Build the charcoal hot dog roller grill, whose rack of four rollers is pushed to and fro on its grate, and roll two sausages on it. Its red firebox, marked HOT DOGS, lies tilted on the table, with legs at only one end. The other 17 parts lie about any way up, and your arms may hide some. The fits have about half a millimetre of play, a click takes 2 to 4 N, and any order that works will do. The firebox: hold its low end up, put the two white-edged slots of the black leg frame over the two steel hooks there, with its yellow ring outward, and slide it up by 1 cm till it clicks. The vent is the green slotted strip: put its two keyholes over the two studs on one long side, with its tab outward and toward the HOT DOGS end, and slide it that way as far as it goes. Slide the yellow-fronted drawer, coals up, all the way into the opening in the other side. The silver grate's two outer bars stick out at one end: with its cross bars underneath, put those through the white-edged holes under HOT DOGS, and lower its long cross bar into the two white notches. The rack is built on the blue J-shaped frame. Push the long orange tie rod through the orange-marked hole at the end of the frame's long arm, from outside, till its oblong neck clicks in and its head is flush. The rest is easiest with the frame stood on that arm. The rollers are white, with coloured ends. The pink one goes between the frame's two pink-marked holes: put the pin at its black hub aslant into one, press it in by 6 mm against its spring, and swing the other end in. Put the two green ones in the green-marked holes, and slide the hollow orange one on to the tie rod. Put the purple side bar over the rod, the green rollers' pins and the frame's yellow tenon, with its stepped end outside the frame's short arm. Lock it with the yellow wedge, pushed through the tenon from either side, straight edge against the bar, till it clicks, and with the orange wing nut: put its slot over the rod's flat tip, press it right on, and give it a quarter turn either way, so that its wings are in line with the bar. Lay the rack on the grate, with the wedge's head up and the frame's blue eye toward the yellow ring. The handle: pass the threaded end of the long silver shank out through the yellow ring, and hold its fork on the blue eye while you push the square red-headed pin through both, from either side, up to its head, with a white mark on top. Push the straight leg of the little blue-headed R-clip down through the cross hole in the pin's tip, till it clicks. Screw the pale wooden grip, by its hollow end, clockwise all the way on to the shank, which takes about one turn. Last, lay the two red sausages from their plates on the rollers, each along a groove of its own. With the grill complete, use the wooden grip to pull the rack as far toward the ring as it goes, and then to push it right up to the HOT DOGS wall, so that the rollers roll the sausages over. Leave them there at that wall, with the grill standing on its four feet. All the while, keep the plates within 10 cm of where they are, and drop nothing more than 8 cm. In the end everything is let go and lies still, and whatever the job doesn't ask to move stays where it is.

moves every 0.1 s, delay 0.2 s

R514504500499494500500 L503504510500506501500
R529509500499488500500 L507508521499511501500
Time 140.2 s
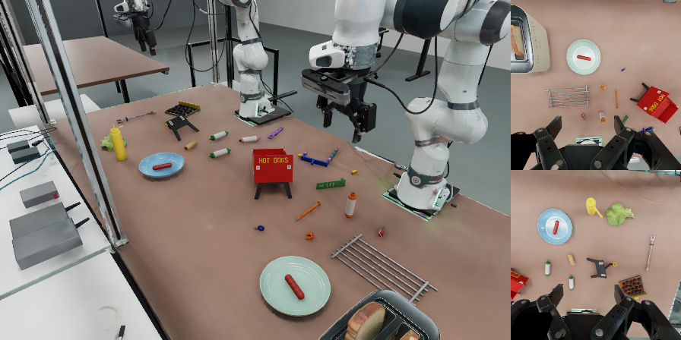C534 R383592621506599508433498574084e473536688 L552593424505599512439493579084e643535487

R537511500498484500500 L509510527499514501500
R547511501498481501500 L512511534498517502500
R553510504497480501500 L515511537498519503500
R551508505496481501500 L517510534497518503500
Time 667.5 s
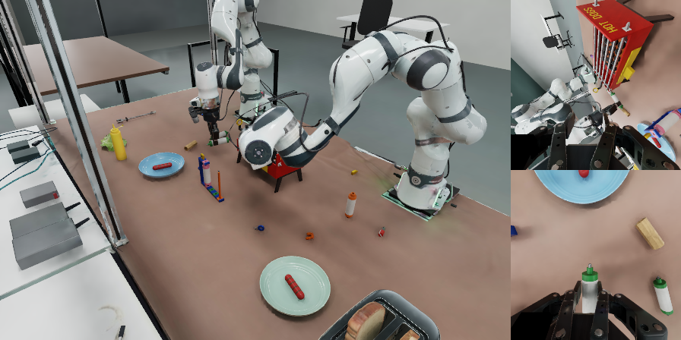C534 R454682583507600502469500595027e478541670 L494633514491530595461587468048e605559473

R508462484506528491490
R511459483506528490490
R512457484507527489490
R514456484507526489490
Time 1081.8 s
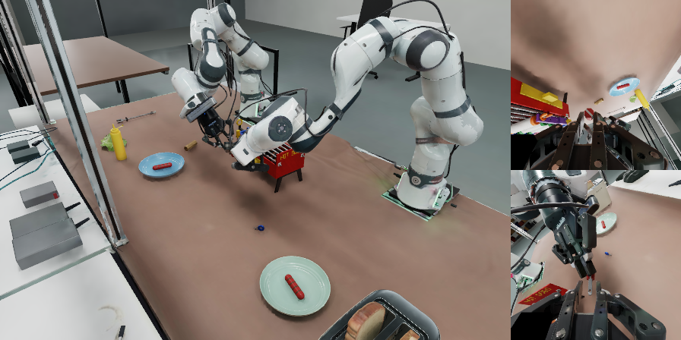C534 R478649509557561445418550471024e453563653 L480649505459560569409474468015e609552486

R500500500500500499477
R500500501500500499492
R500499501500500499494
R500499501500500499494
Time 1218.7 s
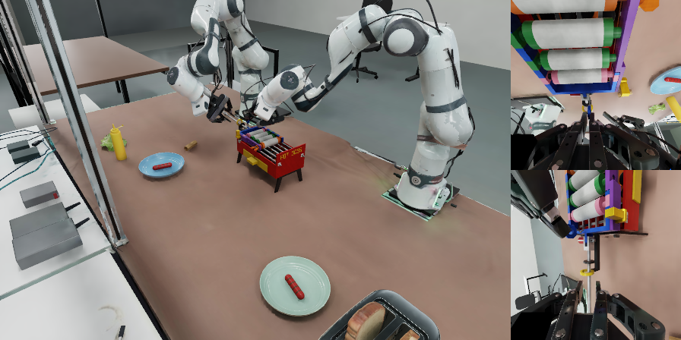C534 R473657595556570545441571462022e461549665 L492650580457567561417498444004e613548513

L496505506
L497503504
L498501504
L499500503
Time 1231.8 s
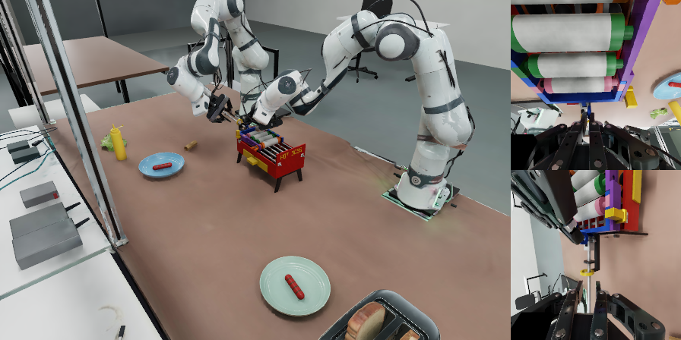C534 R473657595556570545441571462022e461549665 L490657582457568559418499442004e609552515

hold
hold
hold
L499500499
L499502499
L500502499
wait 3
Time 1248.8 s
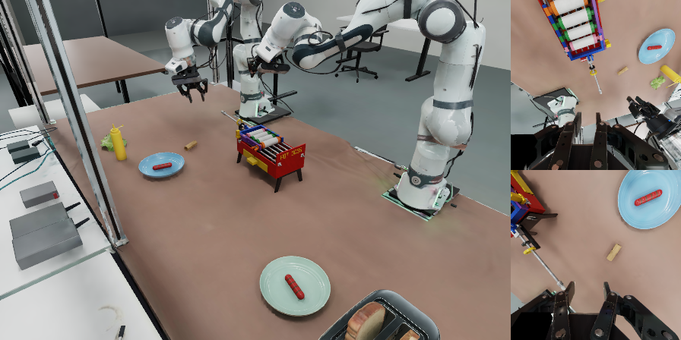C534 R432640607510598519401510501051e487533689 L501604583466577555407484466024e635537509

R471494522486518518500 L509523510481521505500
R476495521484518516500 L508522509481521505500
R484496517482518513500 L508521508481521504500
R491498514480518510500 L508521507481521504500
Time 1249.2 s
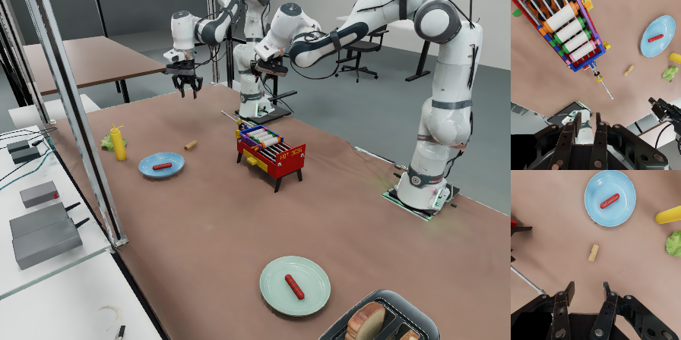C534 R422638613495600506402494518051e498532698 L506611587473584547404475490024e633538511

R500499509478518507500 L507521505481521504500
R507501506477517504500 L506521504481521504500
R506506502479515505500 L505520502481521504500
R504510499481513506500 L505519501481521504500
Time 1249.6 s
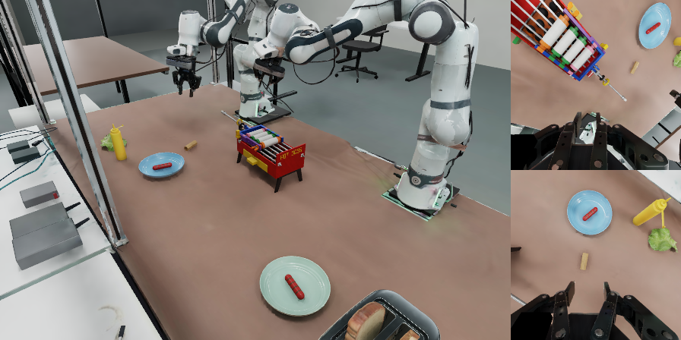C534 R418637616485598487407490535051e508533705 L510618589479590537405471516024e630539513

R493520497488510509500 L504517499481520504500
R484529497493509510500 L503516498482520504500
R485526496497507508500 L500511497486514503500
R485534494500504506500 L498509497487513503500
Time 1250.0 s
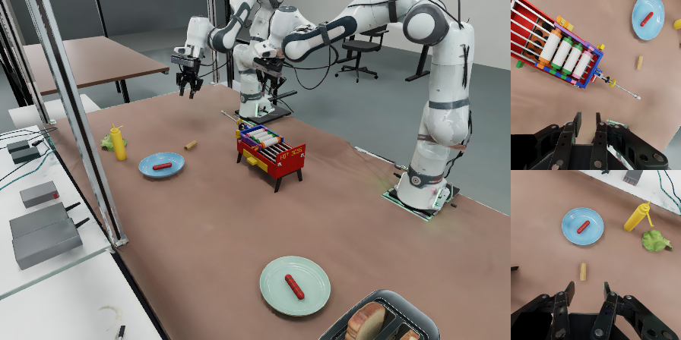C534 R418641618475593473412490547051e513534710 L513624590482595525413473540024e628540515

R484542492502502504500 L498508495487512503500
R483550491503501504500 L498508495486513503500
R486542490503501502500 L497506496489509502500
R494545488502500498500 L497505496489509502500
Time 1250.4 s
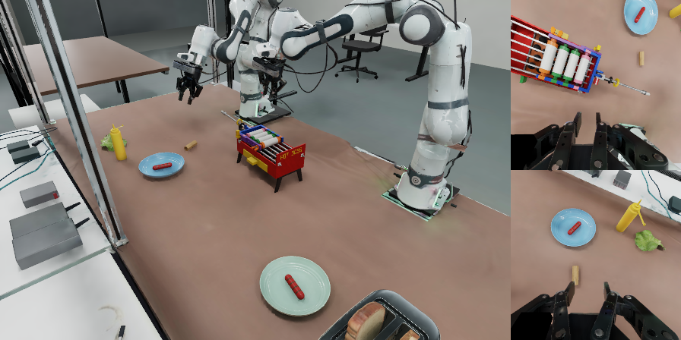C534 R414648620466590473415484551051e511534706 L514628590483597517420476555024e627541516

R500546487500499496500 L496505495488510503500
R504550486499499495500 L496506494486512503500
R504541486499499496500 L496504496489509502500
R509543486497499494500 L496505496488510502500
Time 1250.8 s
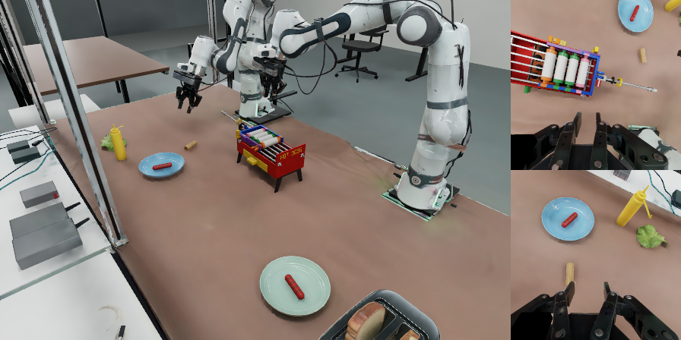C534 R413660620465591475415481550051e502532697 L515630589482598510427480565024e626542517

R514544485496499492500 L495505494487512503500
R517542485495498492500 L495505494486512503500
R521543485495498490500 L495505494484514503500
R524542485494498489500 L494505493482516503500
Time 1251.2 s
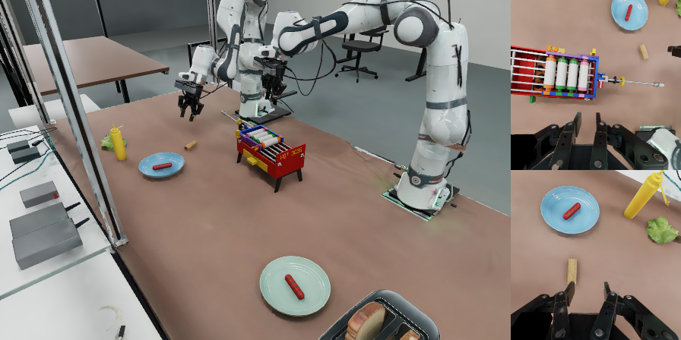C534 R415671620469592474414485550051e491533692 L516632588482598502435486575024e625543519

R522536485493499489500 L493504492480518504500
R520530486493501489500 L491503492479519504500
R514520485494501492500 L490502492479519504500
R511512483495500494500 L489500492478518504500
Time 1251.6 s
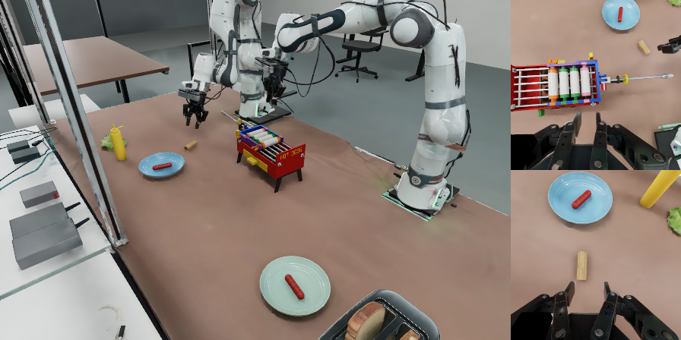C534 R421681620476593472413492548051e480534689 L517635586479597490449498586024e624544521

R508506482495500496500 L488498492478518504500
R505502483496500497500 L487496492478518504500
R504502483496500497500 L485493493478518504500
R504502484496500497500 L484491493477517505500
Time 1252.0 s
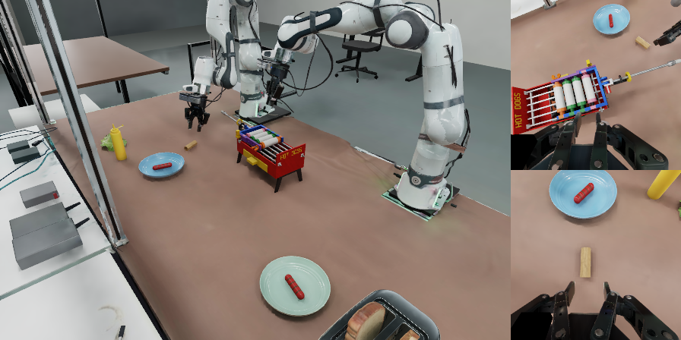C534 R423685620480593470413496548051e474535688 L516636584473593475467515593024e622546524

R504502484496500497500 L483488494477517505500
R503502484496500497500 L483487495477517505500
R504502484496500497500 L482484496477516505500
R504502484496501497500 L481482497476516505500
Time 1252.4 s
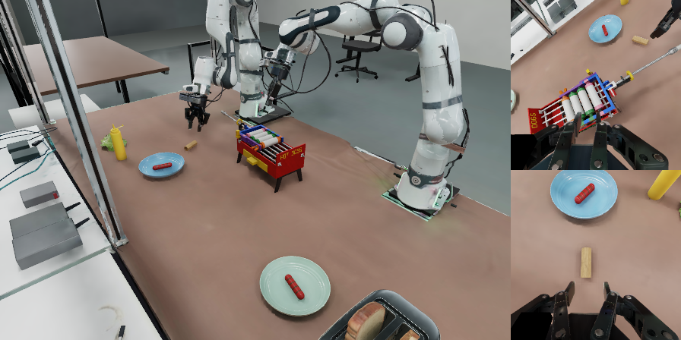C534 R423684620480593470412496548051e474535688 L514635583465586462484534593024e621547527

R504502484496501497500 L480480498476515506500
R504502484496501497500 L480478500476515506500
R504502484497501497500 L480476502476515507500
R504502484497500497500 L480473504475514507500
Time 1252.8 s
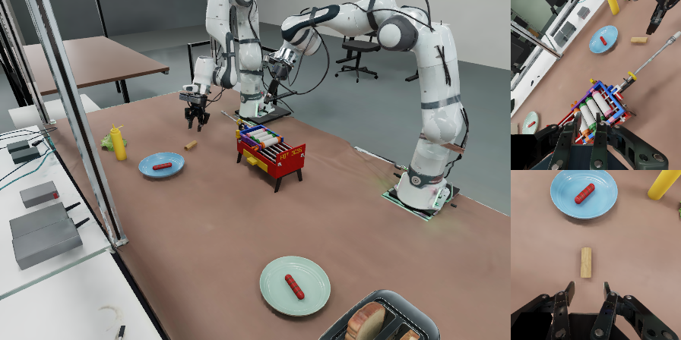C534 R423684620480593470412497548051e474535688 L512632582456575451498554584024e621549530

R504502484497500497500 L480470506475514507500
R504502484497501497500 L480468508475513507500
R503502484497501497500 L480466511475513508500
R503502485497501497500 L481464513475513508500
